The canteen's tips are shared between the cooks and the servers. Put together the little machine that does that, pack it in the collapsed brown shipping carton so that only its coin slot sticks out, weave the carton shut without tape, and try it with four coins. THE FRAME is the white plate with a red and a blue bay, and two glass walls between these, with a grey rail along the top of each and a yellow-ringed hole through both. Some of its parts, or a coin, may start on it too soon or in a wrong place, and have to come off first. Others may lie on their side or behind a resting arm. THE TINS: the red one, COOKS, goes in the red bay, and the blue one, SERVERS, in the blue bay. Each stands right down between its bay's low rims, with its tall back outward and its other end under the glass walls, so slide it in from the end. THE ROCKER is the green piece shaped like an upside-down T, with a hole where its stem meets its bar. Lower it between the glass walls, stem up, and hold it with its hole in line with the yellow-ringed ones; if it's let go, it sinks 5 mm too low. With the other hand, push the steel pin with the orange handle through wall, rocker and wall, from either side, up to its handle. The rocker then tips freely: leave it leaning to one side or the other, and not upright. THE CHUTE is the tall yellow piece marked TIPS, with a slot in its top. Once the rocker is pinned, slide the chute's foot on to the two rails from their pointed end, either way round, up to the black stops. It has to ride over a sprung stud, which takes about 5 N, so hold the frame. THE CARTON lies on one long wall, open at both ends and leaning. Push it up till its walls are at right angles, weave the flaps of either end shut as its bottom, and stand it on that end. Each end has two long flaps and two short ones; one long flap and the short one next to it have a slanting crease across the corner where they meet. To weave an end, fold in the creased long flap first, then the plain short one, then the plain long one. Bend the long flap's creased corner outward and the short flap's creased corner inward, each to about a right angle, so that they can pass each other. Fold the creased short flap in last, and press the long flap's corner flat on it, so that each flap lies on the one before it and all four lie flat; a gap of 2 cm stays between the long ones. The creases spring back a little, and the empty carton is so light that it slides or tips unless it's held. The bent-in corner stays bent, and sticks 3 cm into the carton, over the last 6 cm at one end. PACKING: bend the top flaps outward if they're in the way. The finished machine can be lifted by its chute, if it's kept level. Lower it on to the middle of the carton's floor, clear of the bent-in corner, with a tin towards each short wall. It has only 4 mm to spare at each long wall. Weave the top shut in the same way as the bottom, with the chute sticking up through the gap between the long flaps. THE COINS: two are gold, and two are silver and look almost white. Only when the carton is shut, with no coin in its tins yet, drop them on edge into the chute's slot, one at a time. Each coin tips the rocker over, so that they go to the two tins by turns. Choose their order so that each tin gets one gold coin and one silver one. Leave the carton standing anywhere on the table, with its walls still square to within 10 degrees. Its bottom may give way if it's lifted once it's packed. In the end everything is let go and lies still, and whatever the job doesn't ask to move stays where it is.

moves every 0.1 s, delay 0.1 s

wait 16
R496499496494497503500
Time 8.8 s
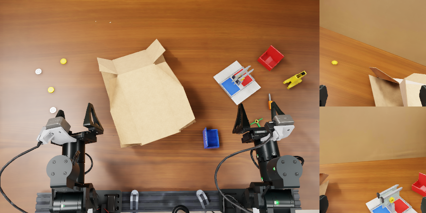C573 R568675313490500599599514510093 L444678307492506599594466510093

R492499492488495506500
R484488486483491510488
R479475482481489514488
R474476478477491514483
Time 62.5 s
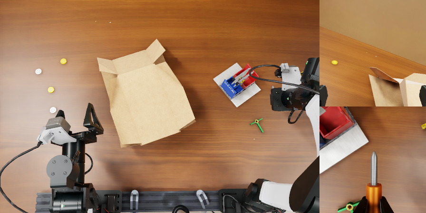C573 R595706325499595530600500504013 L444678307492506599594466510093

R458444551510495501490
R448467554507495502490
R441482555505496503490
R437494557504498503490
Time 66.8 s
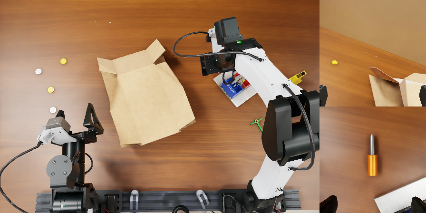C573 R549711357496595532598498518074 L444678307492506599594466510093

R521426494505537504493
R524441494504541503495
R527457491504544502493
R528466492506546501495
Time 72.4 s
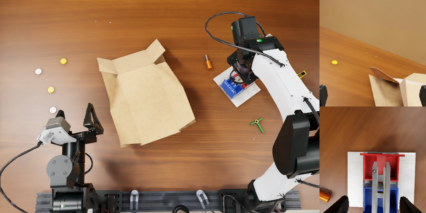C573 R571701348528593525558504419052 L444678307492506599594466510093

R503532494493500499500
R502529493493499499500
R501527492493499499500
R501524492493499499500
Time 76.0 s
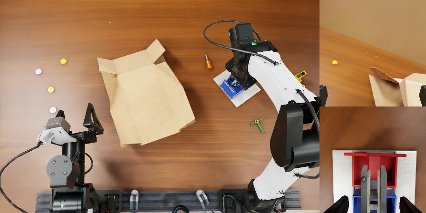C573 R572709346529594519558499419052 L444678307492506599594466510093

R500500500500500500460
R500500500500500500469
R500500500500500500479
R500500500500500500479
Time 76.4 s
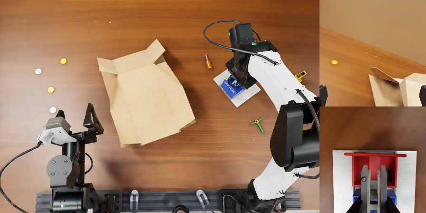C573 R572709346529594519558499419022 L444678307492506599594466510093

R500500500499500500479
R500477505503500501490
R499453511507500501490
R502456505506494500490
R504463503507489501490
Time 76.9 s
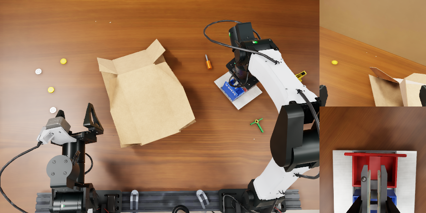C573 R573708344529594515558495419022 L444678307492506599594466510093

R510471497507480501490
R514477491505473501490
R515482487503468501490
R513483487503465501490
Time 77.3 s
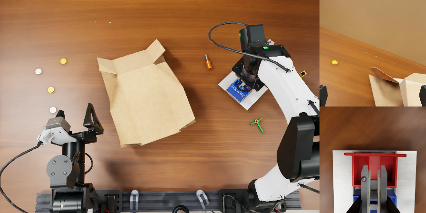C573 R577705342526594522572497431022 L444678307492506599594466510093

R510483489503463501490
R509483490504462502490
R505487493504467502490
R502491496505471502490
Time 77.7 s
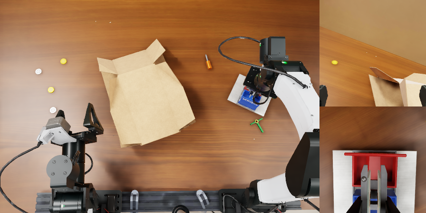C573 R583706336517595526590495457022 L444678307492506599594466510093

R497501501506480503490
R495509504506487503490
R494505503505493503490
R494502498501495503490
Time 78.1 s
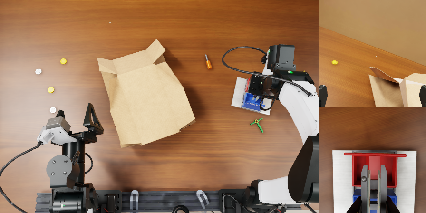C573 R585709336512594532596497473022 L444678307492506599594466510093

R494502496500497503490
R495502496500497502490
R494502496500498502490
R495501496499498502490
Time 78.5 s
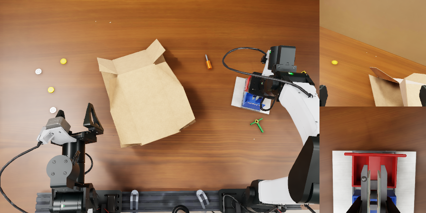C573 R585709336511593534597498475022 L444678307492506599594466510093

R496501495
R496501496
R496501496
R496501496
R496501496
R496501496
R496501496
R496501496
R497501496
R497501496
R497501496
R498500497
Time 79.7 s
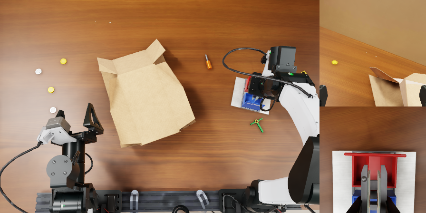C573 R584709336510593534597498475022 L444678307492506599594466510093

R498500498
hold
hold
R499500500500500501524
R499500500500500501524
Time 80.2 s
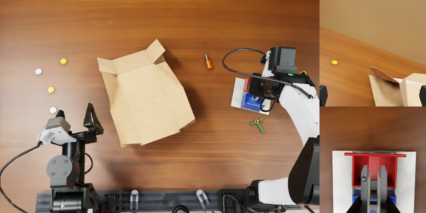C573 R584709336510594534597498476024 L444678307492506599594466510093

R499499501501500501519
R500494508503501501500
R500493508504501500500
R500493509504501500500
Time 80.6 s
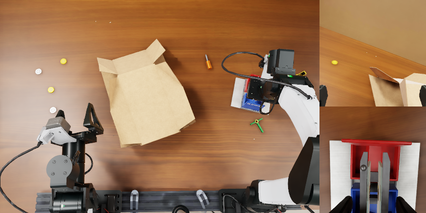C573 R583711333509595530597498477045 L444678307492506599594466510093

R501465510508502500500 L515491506496504499500
R500436512512502499500 L530482511492508497500
R500424513514501499500 L546464518489512495491
R500423517516501499500 L550448522490510493491
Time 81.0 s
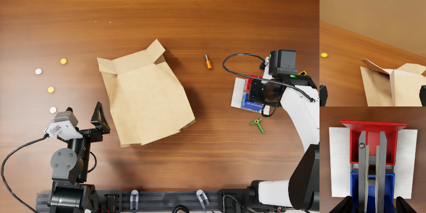C573 R583706329508596528597498478045 L452677310502516599594466503091

R501453502509496501500 L556457526489508494490
R502476491503491502500 L559473528486505495494
R504491485501482504500 L560495528485501499492
R508499480500476505500 L560504528486498501494
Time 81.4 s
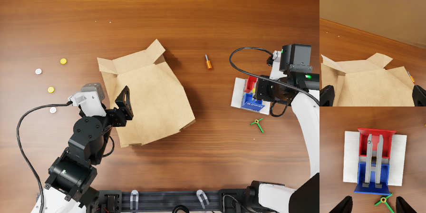C573 R583695327506595531598499482045 L471666317518529594593463494079

R510508471503468508500 L559510527488495503491
R510512467506462511500 L558512528490493504494
R510516462515459512500 L558512529493490505492
R510517462523458512500 L558514529495489506494
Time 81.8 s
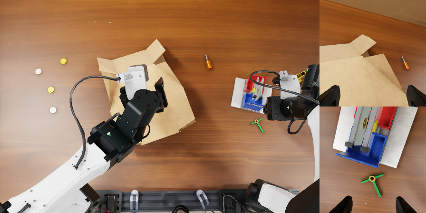C573 R589701312488596526599511508045 L498673327517550585596470498066

R509517464533465508500 L558516528498487507492
R509514469541472504500 L558517529500486508494
R507508480541481498500 L556522528502486508493
R507502491539487493500 L553527528504486508500
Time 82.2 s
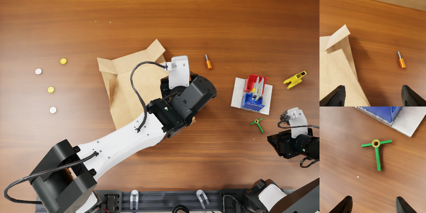C573 R593712294467585541592520533045 L520682336505558582598483506056

R504501509530490491500 L548535525505487508500
R500505520521493492500 L546541524506487508500
R499500519513496496500 L542545521507488508500
R498496511507499502500 L540547520508489508500
